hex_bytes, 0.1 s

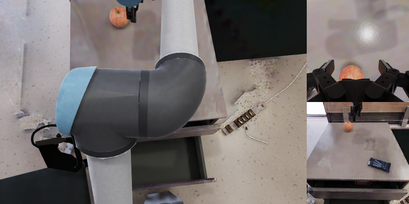R -61 761 603, 0 100 1, -26 1 -96, 85. Camera 889, 0 95 31, 100 0 0

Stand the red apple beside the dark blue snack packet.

7567E67FF800800800000
